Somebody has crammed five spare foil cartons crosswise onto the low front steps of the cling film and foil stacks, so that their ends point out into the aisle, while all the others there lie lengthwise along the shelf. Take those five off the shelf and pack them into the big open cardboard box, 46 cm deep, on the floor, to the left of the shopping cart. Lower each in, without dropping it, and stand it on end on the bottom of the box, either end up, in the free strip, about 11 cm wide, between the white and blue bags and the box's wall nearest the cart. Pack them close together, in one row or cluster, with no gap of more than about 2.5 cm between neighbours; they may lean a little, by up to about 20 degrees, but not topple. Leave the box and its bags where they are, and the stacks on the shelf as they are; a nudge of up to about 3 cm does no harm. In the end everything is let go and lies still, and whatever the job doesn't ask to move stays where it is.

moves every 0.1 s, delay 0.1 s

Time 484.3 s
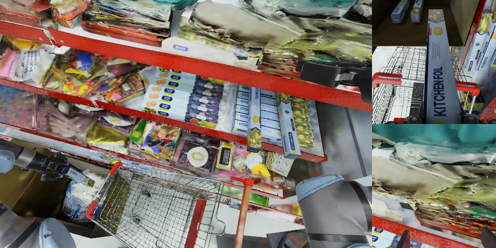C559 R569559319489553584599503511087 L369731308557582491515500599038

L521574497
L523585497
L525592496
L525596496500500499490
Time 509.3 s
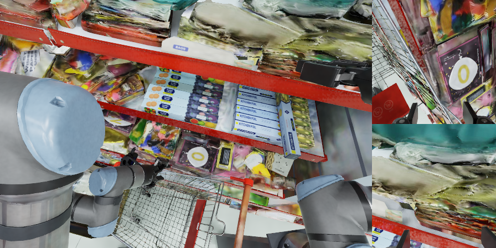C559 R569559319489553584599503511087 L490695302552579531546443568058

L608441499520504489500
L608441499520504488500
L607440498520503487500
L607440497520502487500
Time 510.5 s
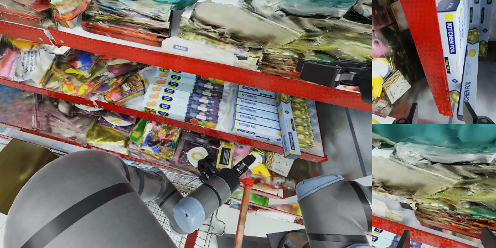C559 R569559319489553584599503511087 L567652301573535558525407525059

L567462494512499489500
L552471495509499492500
L534482497506499494500
L520490498504500497500
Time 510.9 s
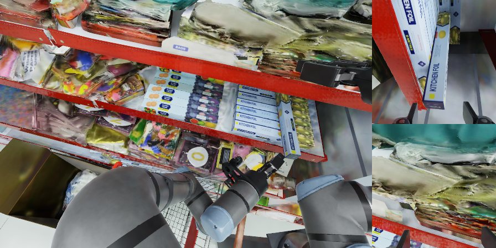C559 R569559319489553584599503511087 L587640300576519562514402512059

L511497500
L505500500
L503501500
L502502500
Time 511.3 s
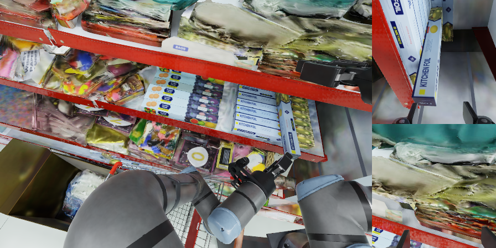C559 R569559319489553584599503511087 L591637300576516563512401510059

L501502500
L500502501
hold
hold
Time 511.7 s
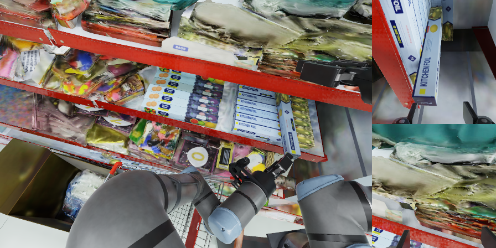C559 R569559319489553584599503511087 L591638299576516563512401510059

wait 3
L501504500501498498510
L503507500502496497510
L509515505505491493510
L515522508507488491510
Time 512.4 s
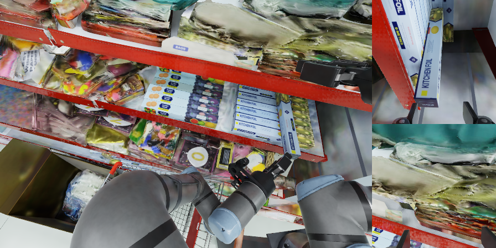C559 R569559319489553584599503511087 L591639300575515564511401509062

L526523520507488490500
L534523529507489491500
L536517533505492493500
L535511534503495496500
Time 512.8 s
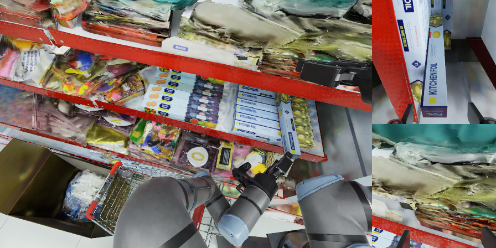C559 R569559319489553584599503511087 L595644303570506571504400505069

L530507529502497498500
L525503524
L516502517
L510501511
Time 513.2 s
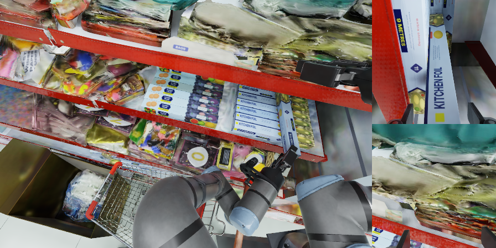C559 R569559319489553584599503511087 L604646312567502574501400502069

L505500506
L503500503
hold
hold
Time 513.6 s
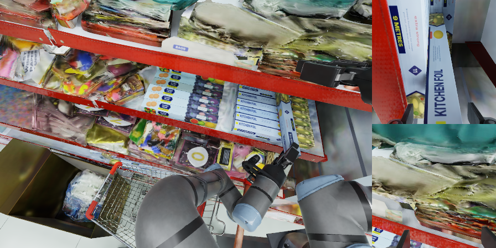C559 R569559319489553584599503511087 L606646314567502574501400502069

hold
hold
hold
L500500499500500500460
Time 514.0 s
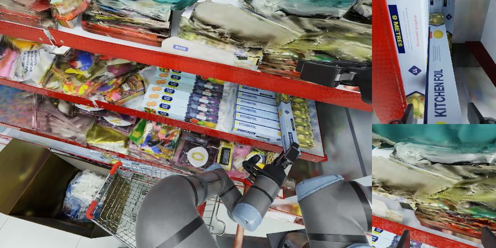C559 R569559319489553584599503511087 L606646314567502574501400502069

L500500499500500500460
L500500499500500500460
hold
L500499499500500500460
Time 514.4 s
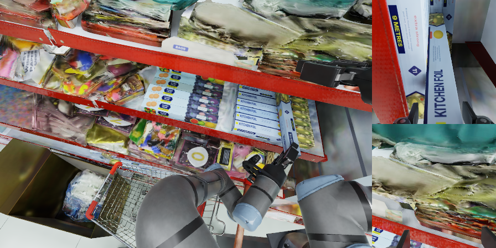C559 R569559319489553584599503511087 L606646314567502574501400502050

L500499499500500500460
L500499499500500500463
L500498500500500500463
L499493496500500500463
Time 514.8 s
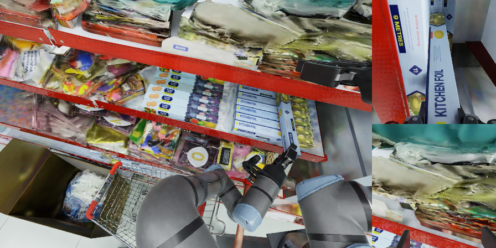C559 R569559319489553584599503511087 L606647314567502574501400502037

L498488493
L485483490500501500490
L473479489501502501490
L450482496502504502490
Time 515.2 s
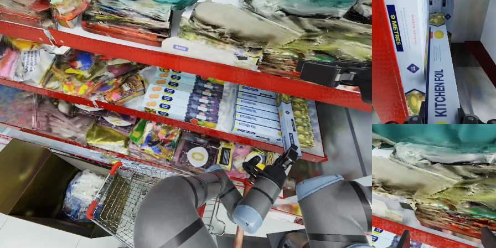C559 R569559319489553584599503511087 L605645312567502574501400502037

L431485504502505503490
L412488509503506504490
L399489511503507505490
L391487507503507506490
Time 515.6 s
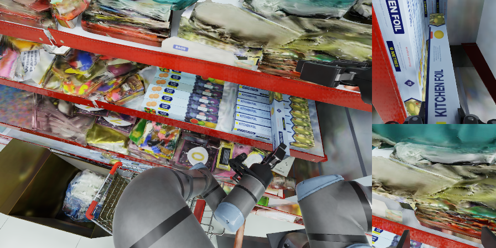C559 R569559319489553584599503511087 L590642312570503571504400501037

L387484502502507507490
L387478494501505508490
L388472487499504509490
L390466479496501512490
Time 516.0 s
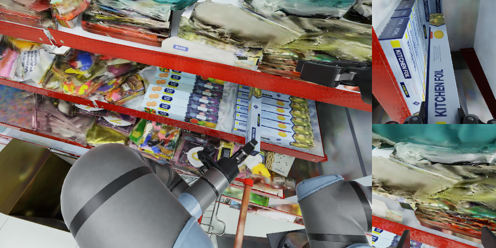C559 R569559319489553584599503511087 L564638313574506567510400499037

L392461474493498515490
L394460468489494519490
L395461463485490523490
L395464459483488524490
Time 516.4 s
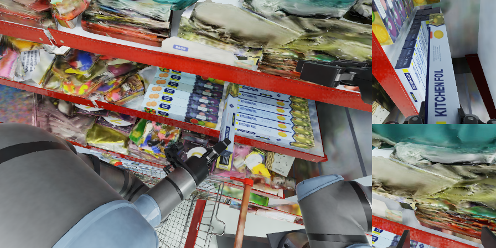C559 R569559319489553584599503511087 L538629308571519567522402504037

L394467456483486525490
L392473456483485523490
L390477456484485521490
L388488461483484519490
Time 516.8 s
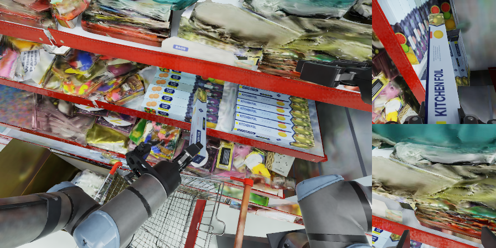C559 R569559319489553584599503511087 L516621300560539570537409519037

L386498465482484517490
L388517476478484515490
L390532486475484514490
L395547496471485511490
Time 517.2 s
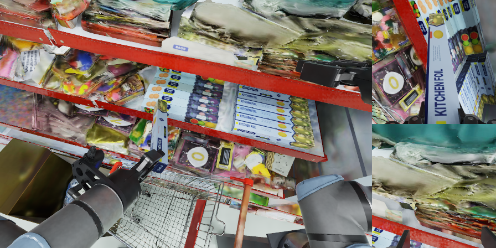C559 R569559319489553584599503511087 L485618291540560569548422540037

L398556504468485508490
L401561510467486504490
L403564513467487501490
L404564514468488498490
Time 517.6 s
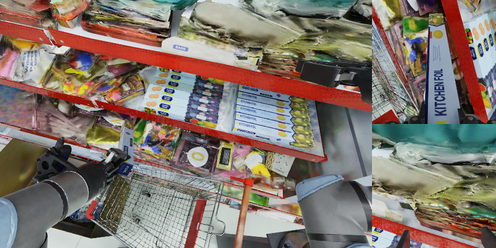C559 R569559319489553584599503511087 L463629291528577558548437561037

L405563515469489496490
L404563514471490493490
L404563513472491491490
L404563512474492489490
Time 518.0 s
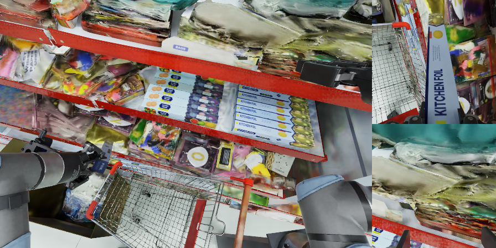C559 R569559319489553584599503511087 L437647295524591535540458582037

L404563511475493487490
L404565510476493486490
L405566509477494485490
L406569507479494485490
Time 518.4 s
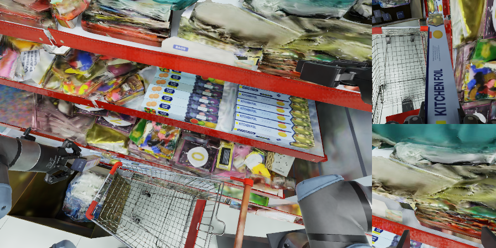C559 R569559319489553584599503511087 L417661297530594519532472590037

L407572506480494485490
L409574503481494485490
L410576501482494485490
L415581499484494486490
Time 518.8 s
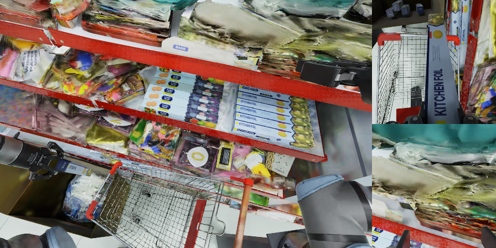C559 R569559319489553584599503511087 L392679299542591502524486596037

L420585498486494487490
L434593497488495489490
L447599496491496491490
L466596495493497493490
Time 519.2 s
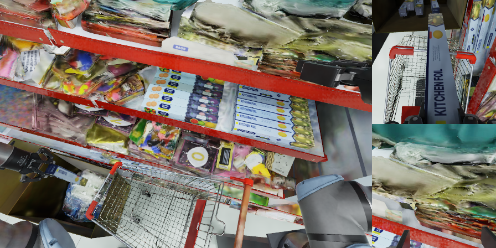C559 R569559319489553584599503511087 L373699299552585494519496598037

L480590494496498495490
L491573495497498497490
L498558495
L500539497
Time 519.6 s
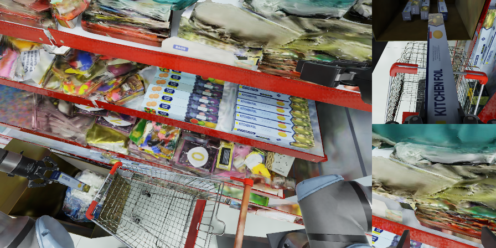C559 R569559319489553584599503511087 L367720298556582491517500599037

L500524498
L500513499
L499507500
L499503500
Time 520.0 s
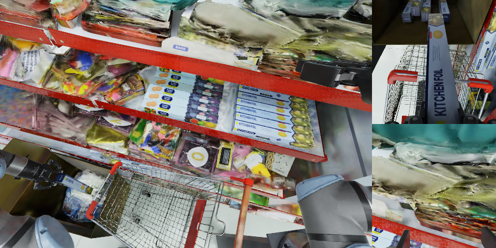C559 R569559319489553584599503511087 L367727297556582490516500599037

L499502500
hold
hold
hold
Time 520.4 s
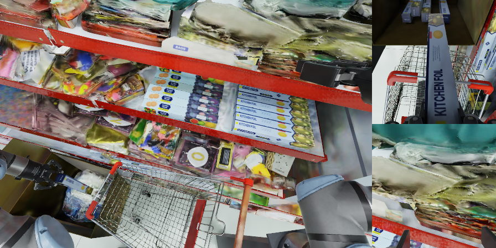C559 R569559319489553584599503511087 L367728297556582491516500599037

hold
L501506500
L502514500
L505533499
L508549499
L512569498501500500490
L515584498
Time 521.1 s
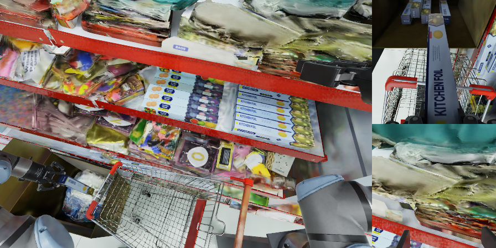C559 R569559319489553584599503511087 L367735297556582491516501599037

L516595497
L517602497
L517605497
L517607497
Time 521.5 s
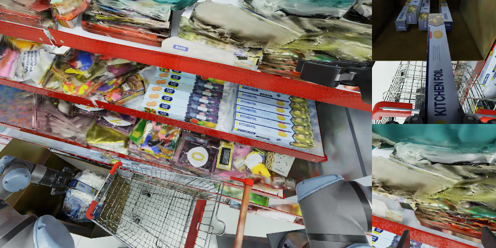C559 R569559319489553584599503511087 L370756297556582491515500599037

L515608497
L513609498
L510609498
L508609498
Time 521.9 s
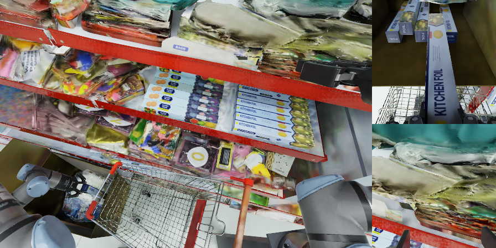C559 R569559319489553584599503511087 L374782296556582491515500599037

L506609499
L505609499
L504609499
L504609499
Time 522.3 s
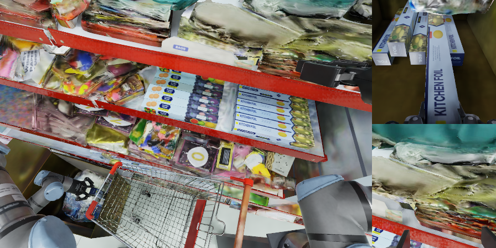C559 R569559319489553584599503511087 L374805296556582492515500599037

L504602498
L504596498
L504578498
L503563499
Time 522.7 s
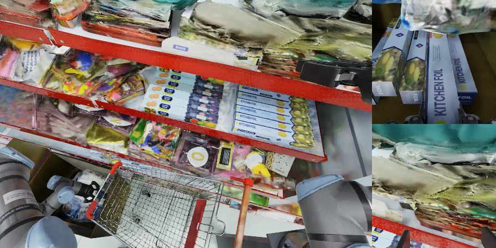C559 R569559319489553584599503511087 L375834296556582492515500599037

L503546499
L502535500
L502522500
L502514500
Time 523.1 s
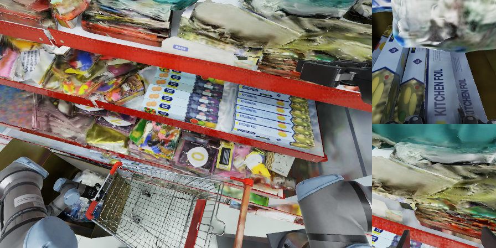C559 R569559319489553584599503511087 L375847296556582491515500599037

L502507500
L502503500
L502501500
hold
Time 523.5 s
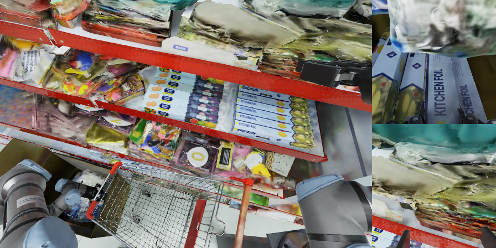C559 R569559319489553584599503511087 L375849296556582491515500599037

hold
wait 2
L500500500500500500522
L500500499500500500522
L500500499500500500522
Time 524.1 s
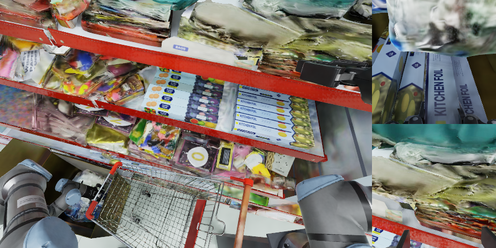C559 R569559319489553584599503511087 L376849296556582491516500599037

L500500499500500500522
L499494500500500500520
L497488500
L495478501
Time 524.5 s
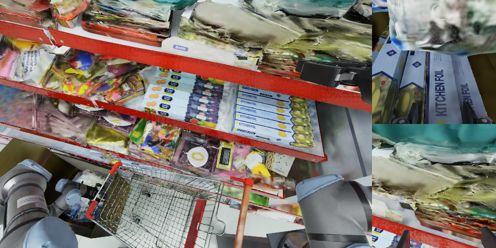C559 R569559319489553584599503511087 L376849295557582491516500599059

L492469503
L491456503
L490445503
L488429503
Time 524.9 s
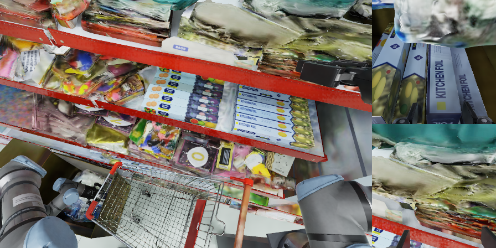C559 R569559319489553584599503511087 L375842295557582491516500599058

L487416503
L486405503
L486398503
L487397503
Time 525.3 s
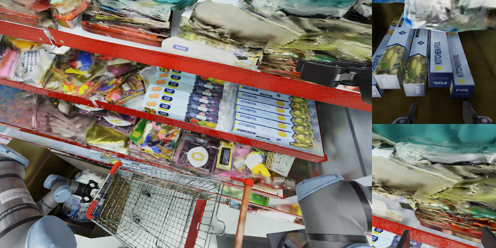C559 R569559319489553584599503511087 L373824296557582491516500599058

L487397503
L489407502
L490417502
L492434502
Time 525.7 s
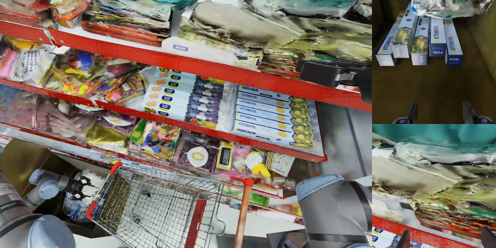C559 R569559319489553584599503511087 L370802297557582491516500599058

L493449502
L495466501
L496479501
L497488501
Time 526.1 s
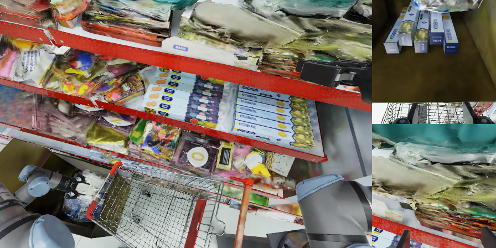C559 R569559319489553584599503511087 L369786297557582491516500599058

L497494501
L498497501
L498498501
hold
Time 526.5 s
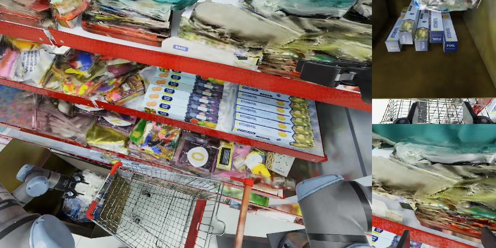C559 R569559319489553584599503511087 L368784297557582491516500599058

hold
hold
hold
hold
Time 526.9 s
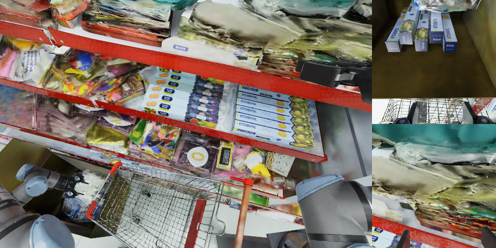C559 R569559319489553584599503511087 L368784297556582491516500599058

hold
hold
hold
hold
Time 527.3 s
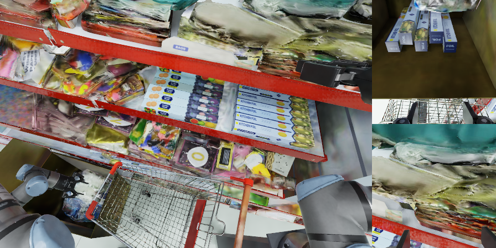C559 R569559319489553584599503511087 L368784297556582491516500599058

hold
hold
hold
hold
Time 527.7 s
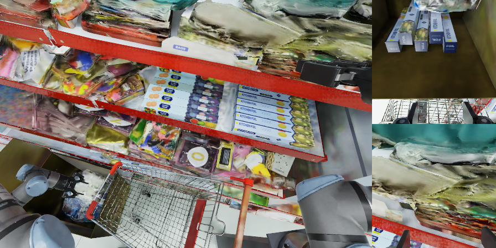C559 R569559319489553584599503511087 L368784297556582491516500599058

hold
hold
hold
hold
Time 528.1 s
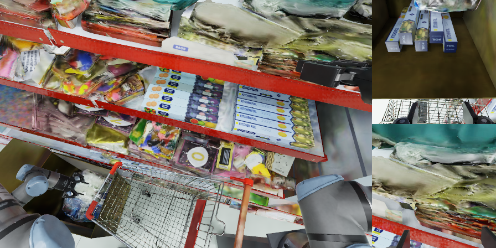C559 R569559319489553584599503511087 L368784297557582491516500599058

done
